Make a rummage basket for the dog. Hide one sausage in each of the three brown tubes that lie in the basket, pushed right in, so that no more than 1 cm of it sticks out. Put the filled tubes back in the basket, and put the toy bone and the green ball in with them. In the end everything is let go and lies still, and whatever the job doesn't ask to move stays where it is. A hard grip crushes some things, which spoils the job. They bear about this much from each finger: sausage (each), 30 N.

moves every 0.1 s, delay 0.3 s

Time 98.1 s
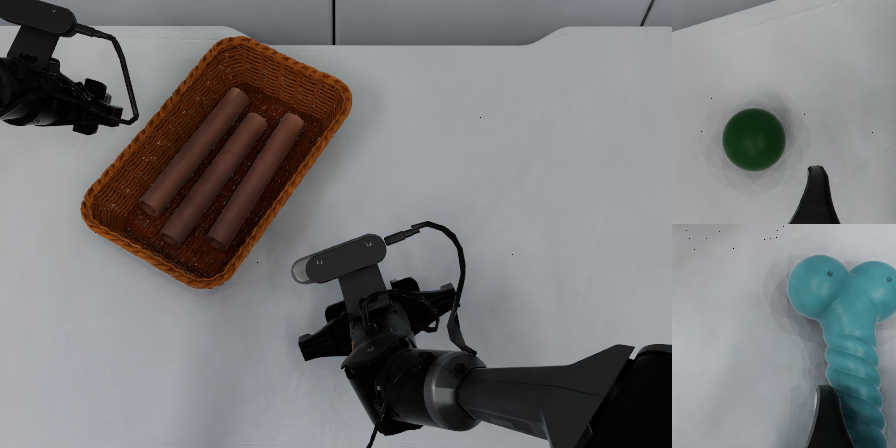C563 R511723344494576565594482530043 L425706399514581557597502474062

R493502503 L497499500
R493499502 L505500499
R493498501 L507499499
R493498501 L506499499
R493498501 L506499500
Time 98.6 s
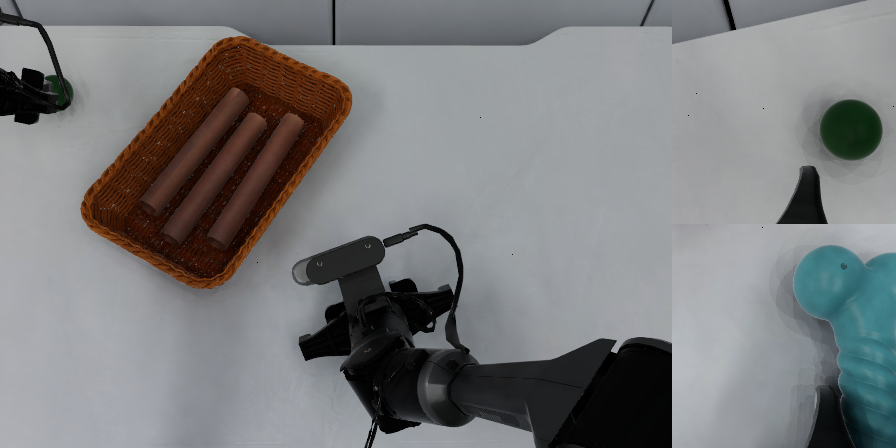C563 R511726345494575565594482530043 L414706400513579560598500478065

R494498501 L505499500
R496499501 L504499500
L503500500
L502500500
hold
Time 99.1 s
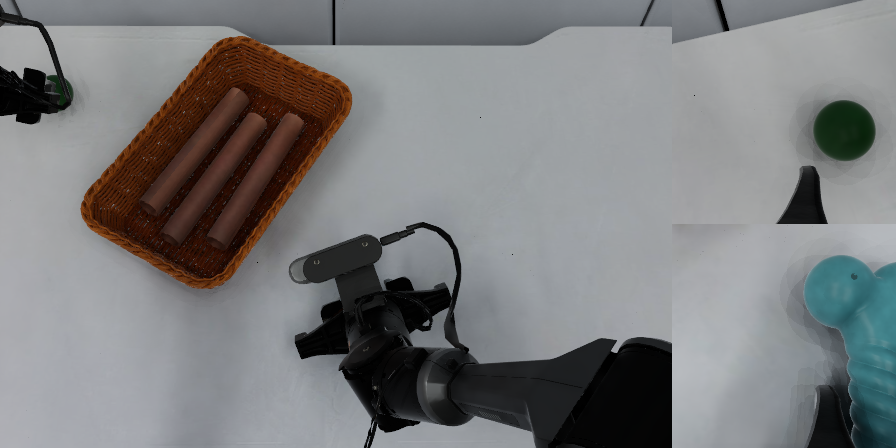C563 R509725346492575565594484531043 L415705400515579559597499477065

hold
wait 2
R501500500500500500495 L501506504
R500500500500500500495 L501512508
R500500500500500500492 L503519513
R500500500500500500492 L503524515
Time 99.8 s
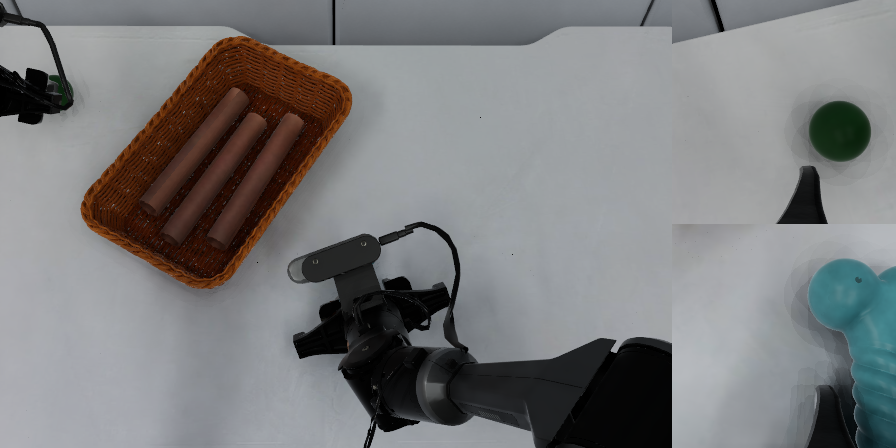C563 R509726346492575565594484531041 L416706401515579559597499476065

R500500500500500500492 L503526517500499500495
R500500500500500500492 L501526518500499500495
R501500500499500500492 L500524517501499501494
R500500500500500500492 L499521514
R500488498500500500492 L499517510
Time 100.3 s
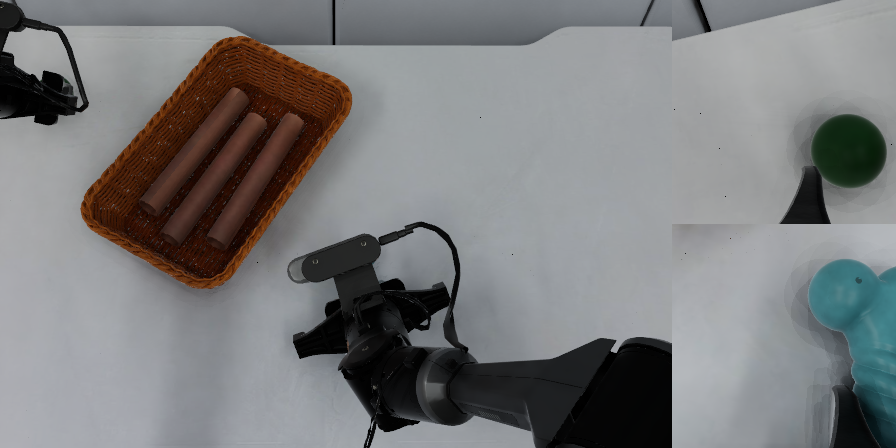C563 R509726346491575565594484531028 L418715407516579559597499475061

R501476496500501499492 L499514508
R501459495500501499495 L499512506
R501447494500501499495 L499512505
R485448502499495498506 L498512506
R470454510497490498500 L498512506
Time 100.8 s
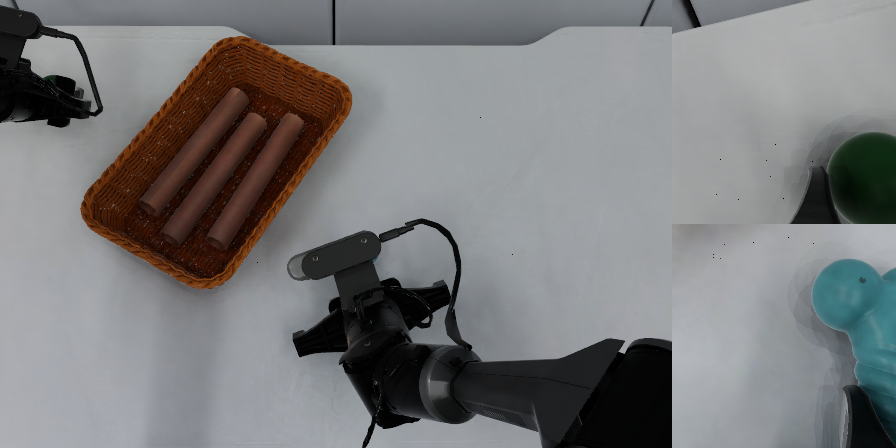C563 R509721345492576565594484531023 L418723410516579559597499475058

R452468521496482498500 L497508504
R441478527495477498500 L497504503
R436485530498472499500 L497500503
R436486530500470501500 L497498503
R438480529504468503500 L497498502
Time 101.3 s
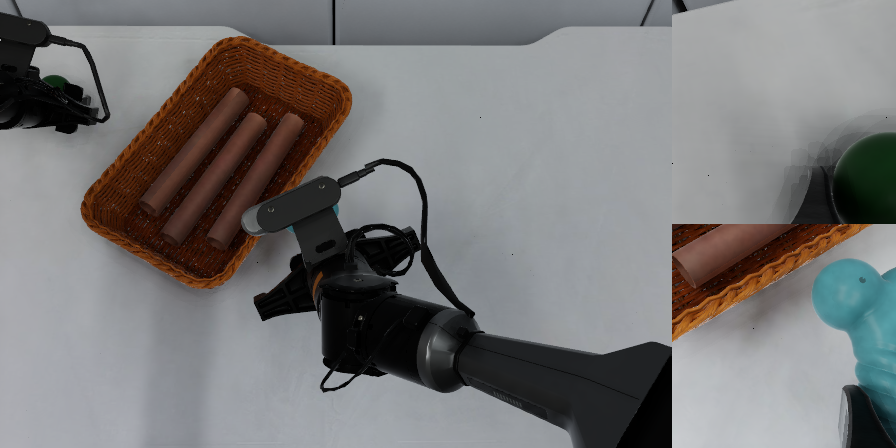C563 R494703351481577561588485546023 L419728411517579558597499475058

R436472528508466506500 L497499501
R446484523510470506500 L497499501
R456498518511476506500 L498499501
R472520512507486504500
R482533508504493503500
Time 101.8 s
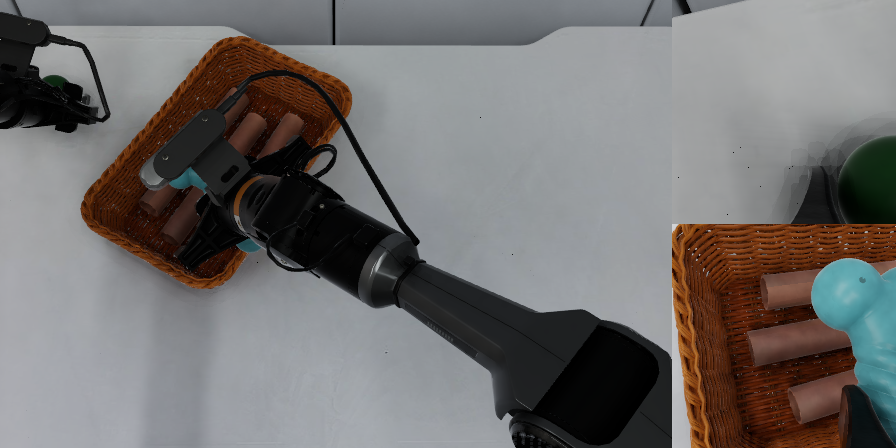C563 R469697364454573550561485578023 L418728412515579559597500475058

R489532505502497503500
R491525505502499503500
R492513506502499504500
R492507506502499504500
R493499505502500504516
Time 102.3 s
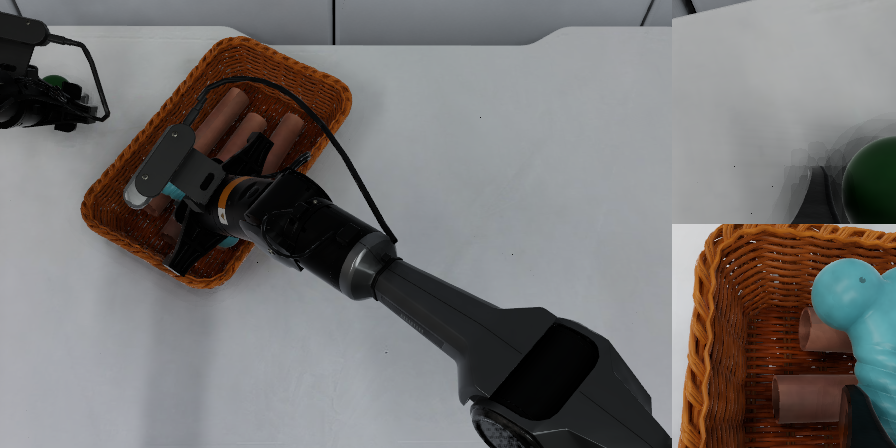C563 R463712367447571547551483584023 L418728412515579559597500476058

R494493504502500503516
R496494502501500502510
R497494502
R497495501
R498496500
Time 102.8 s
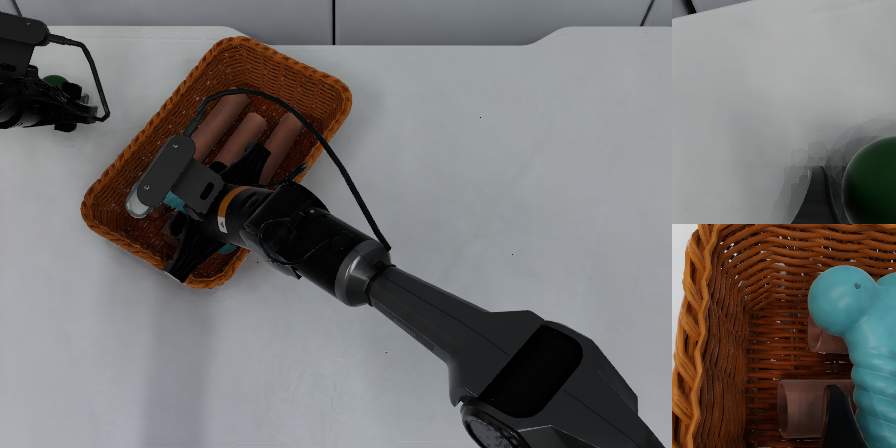C563 R462715368446570547551483584037 L418728412515579559597500476058

R499498500
hold
hold
hold
R501492498 L500500500500500500495
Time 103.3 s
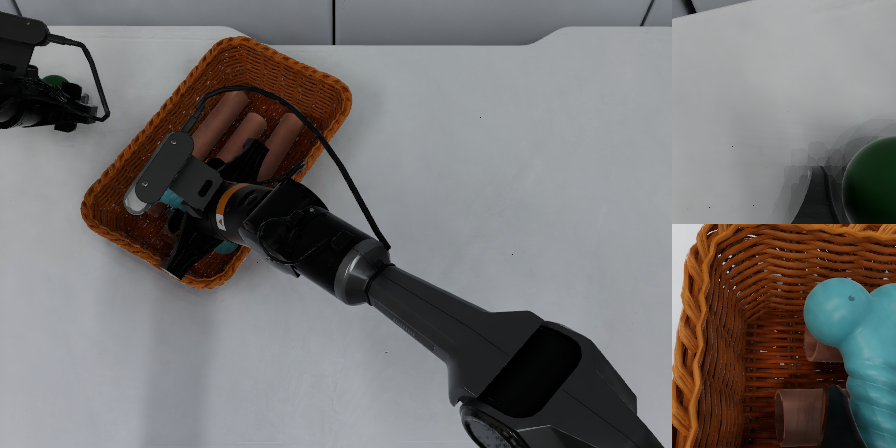C563 R462714368446569548552483584037 L418728412515579559597500476058

R504486496 L500500500500500500495
R509477494 L500500500500500500492
R512469494501501501500 L500500500500500500492
R522467499500504501500 L500500500500500500492
R532469504499506501500 L500500500500500500492
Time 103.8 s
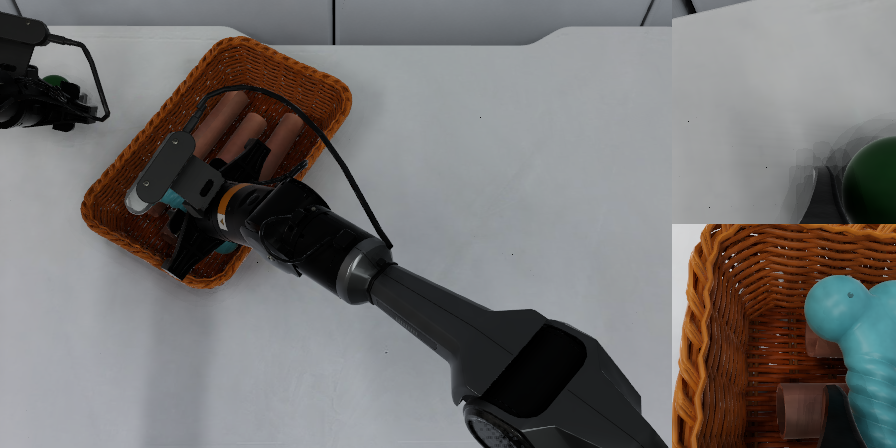C563 R463712367446570547551483584037 L418728412515579559597500476051

R542475508497508501500 L500500500500500500492
R550480511496510501500 L500500500500500500492
R553484510496512501500 L499488498500500500495
R552485507495512501500 L499477495500500500495
R552486504495512501500 L504462492499501500506
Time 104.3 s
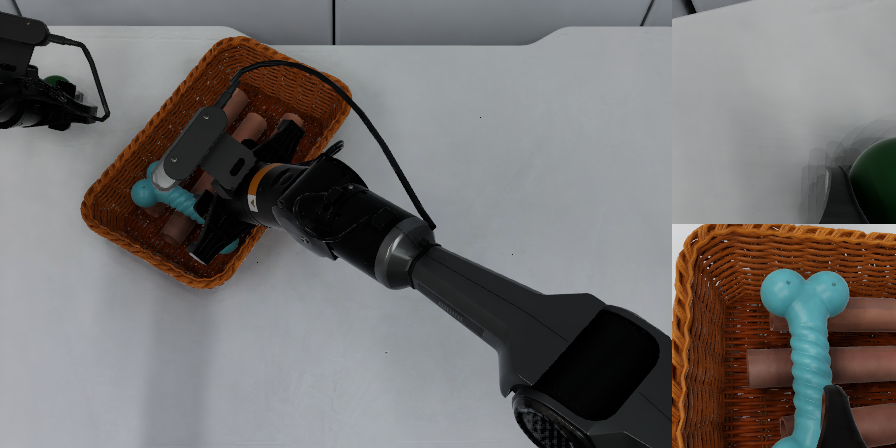C563 R476701368450571549557485581037 L418728412515579559597500476044

R552487500496511501500 L510452491499503499500
R553488496496511501500 L532459491498508499500
R553489495496511501500 L554469491497513500500
R552490493496511501500 L572482489496517500500
R552491491496512501500 L581488486495519501500
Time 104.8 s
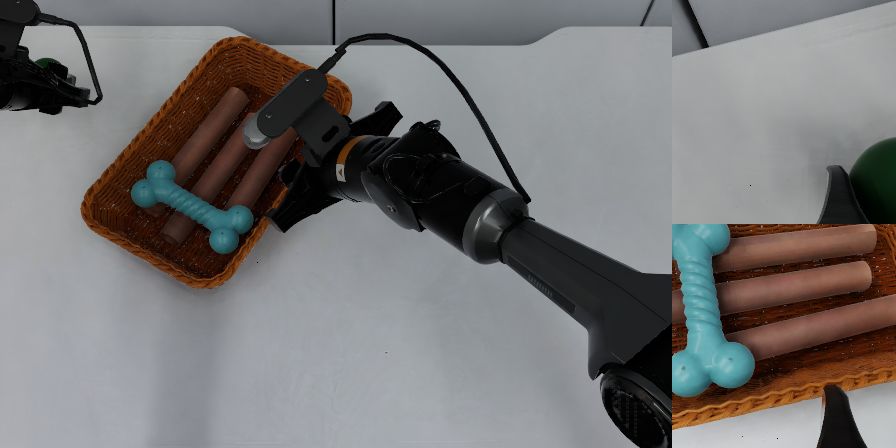C563 R498695369458575551570491571037 L420713411516579560597500474044

R551493487496512502500 L580488484496519501500
R551494485496512502500 L577486482496518501500
R551495482496511501500 L574484479497518501500
R550496481496511501500 L572483477497518502500
R548498478496512501500 L567488476497517502500
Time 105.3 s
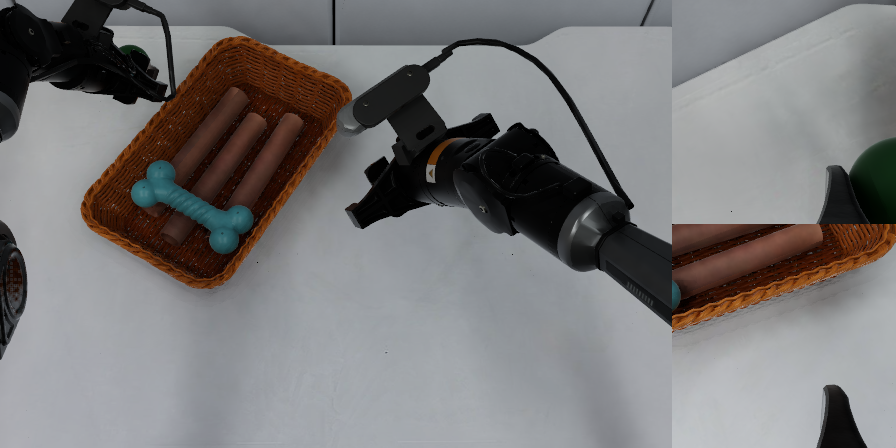C563 R519691365466578552581496559037 L451707407529581550587499451044

R547500476496512502500 L562493476497516502500
R542501476496511502500 L543511484498511501500
R538501477497510501500 L525525492499506501500
R528501481498508501500 L511533499499503501500
R521502484498506501500 L504538502
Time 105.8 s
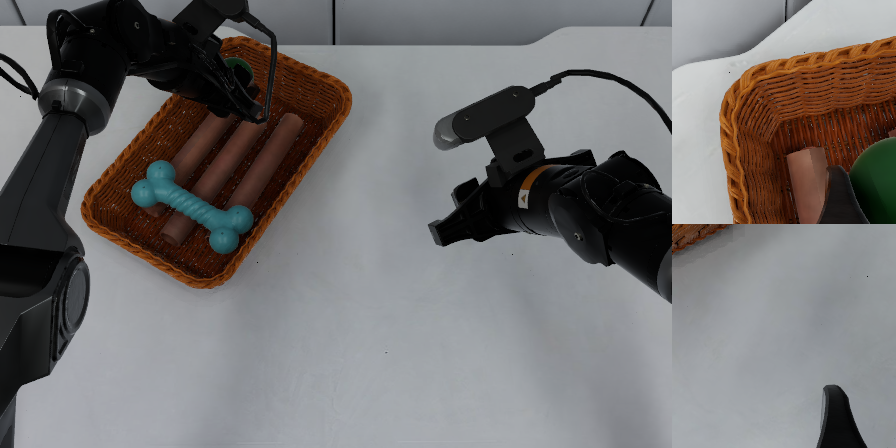C563 R540690356473581552589500546037 L479704399538584540574499432044

R512501492499503501500 L502532501
R507501496 L501522502
R502500499 L502511502501500499514
R501501499 L502506501500500499511
L501505500500500499505
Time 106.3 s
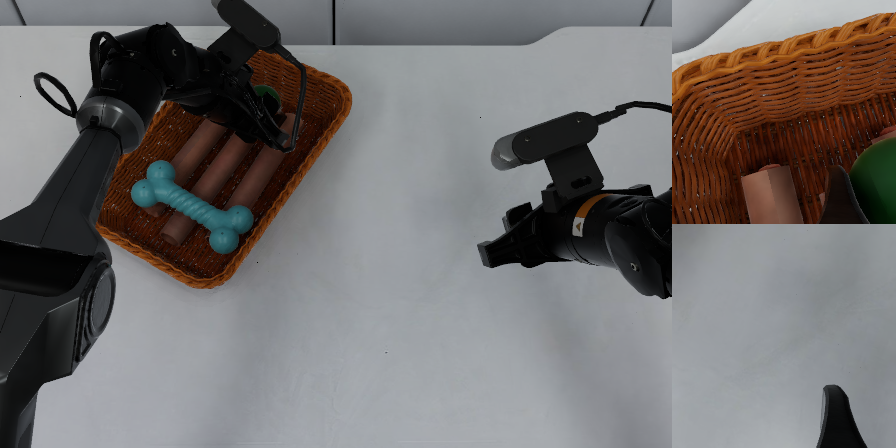C563 R548690351477582552592502538037 L482715399537585538572499431044

L501505499
L501505499
L501505498
L501505498
L500504498
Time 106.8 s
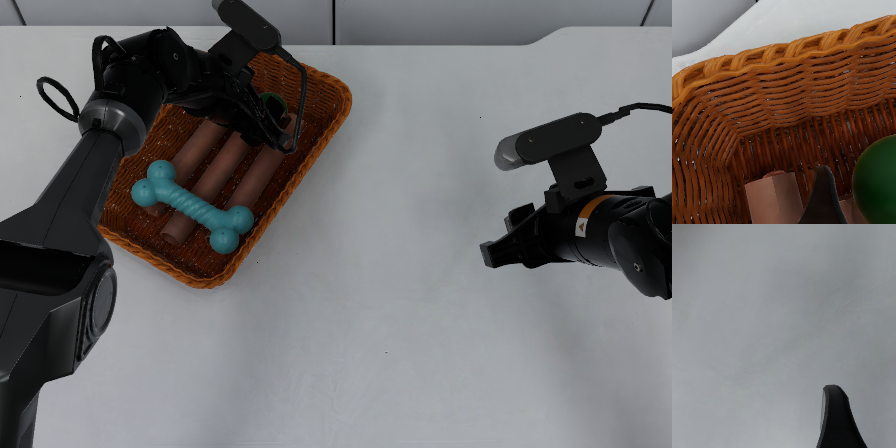C563 R548690351476582552592502538037 L482715400538584540573500431054

L500503499
hold
hold
hold
hold
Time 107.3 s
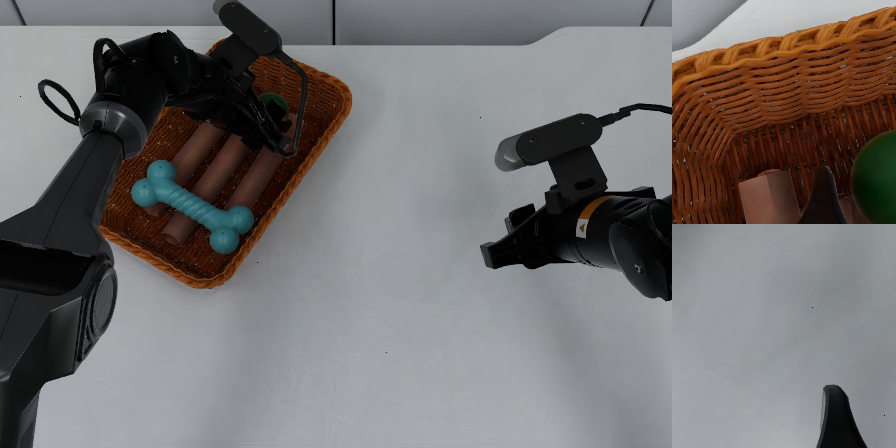C563 R548690351476582552592502538037 L482717399538584539573499431054

L497490498
L495480495
L492465488
L490451483
L489446472
L487447463
L489459464
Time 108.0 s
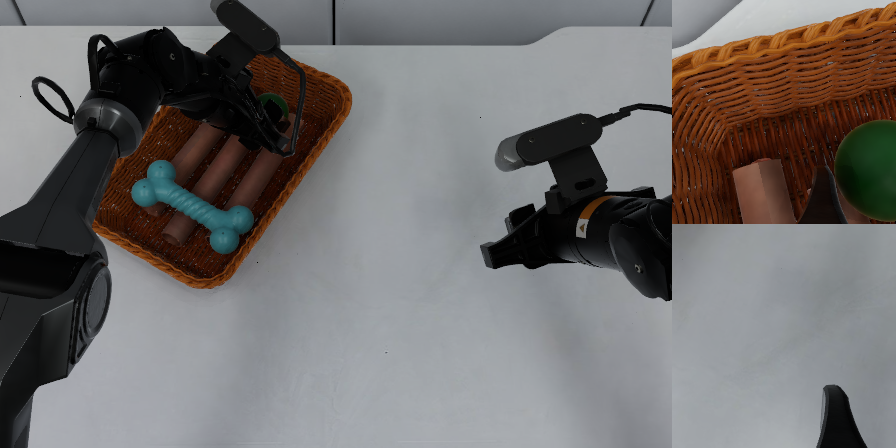C563 R548690351476582552592502538037 L481710396538584538572499431054

L491469470
L494481484
L496490493
L497494499
L497496500
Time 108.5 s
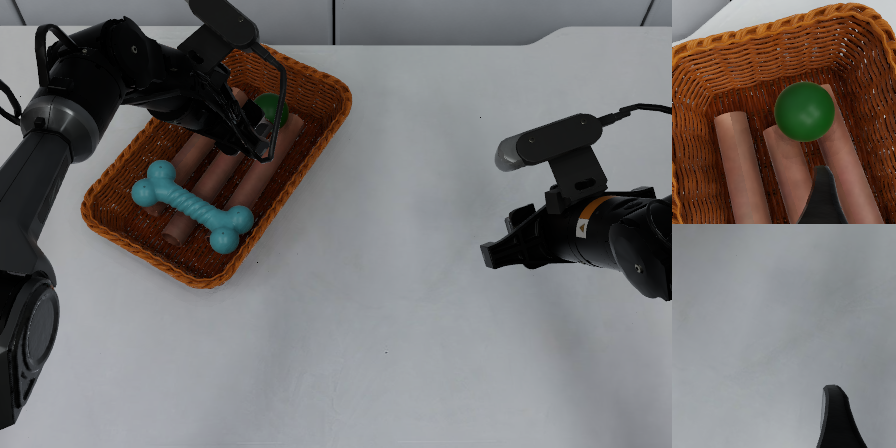C563 R548690351476582552592502538037 L478694383539584538572498430054

L497495501
L497494501
L498495501
L499497500
hold
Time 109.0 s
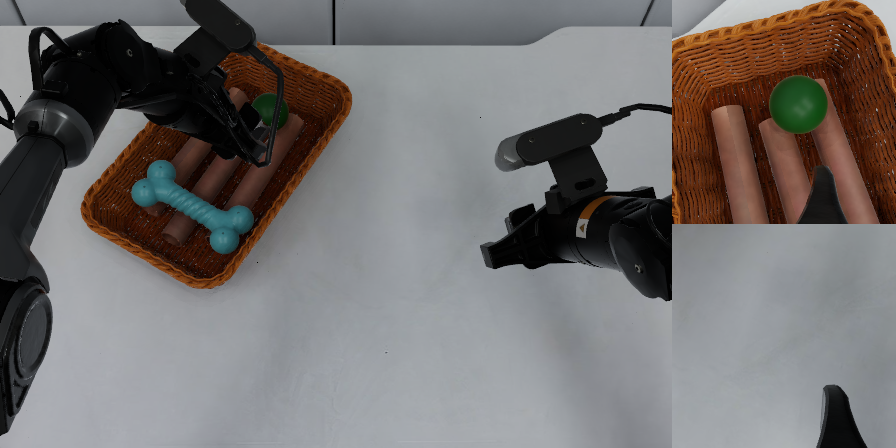C563 R548690351476582552592502538037 L478694383538584538572499431054

hold
hold
hold
hold
hold
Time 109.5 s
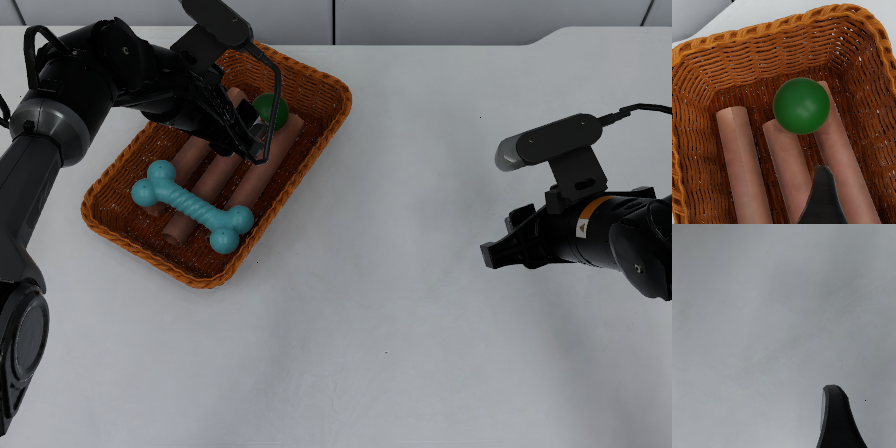C563 R548690351476582552592502538037 L478693383538584539572499431054

hold
hold
hold
hold
hold
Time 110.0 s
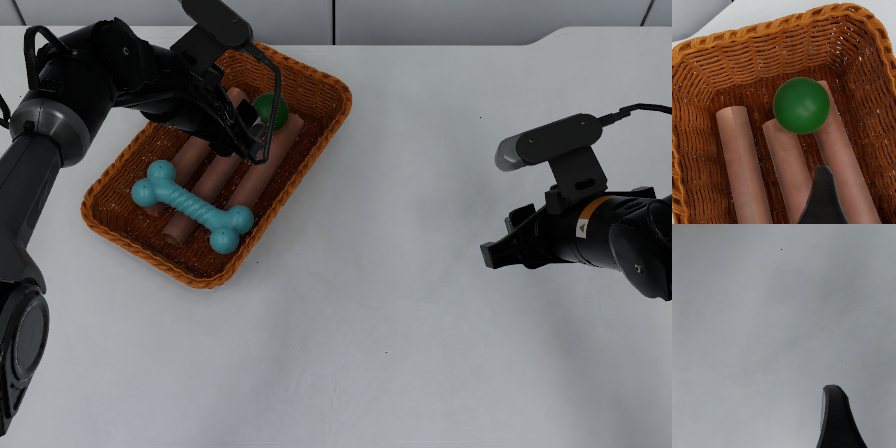C563 R548690351476582552592502538037 L477693383538584539572499431054

hold
hold
hold
hold
hold
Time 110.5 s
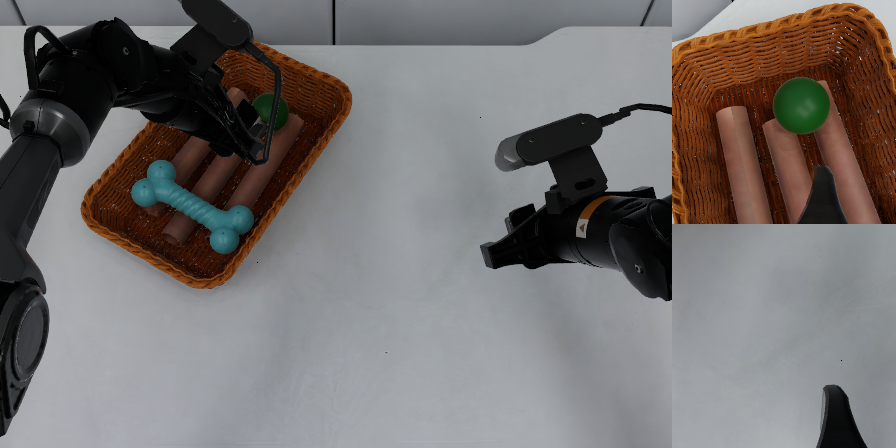C563 R548690351476582552592502538037 L477693383538584539572499431054

done
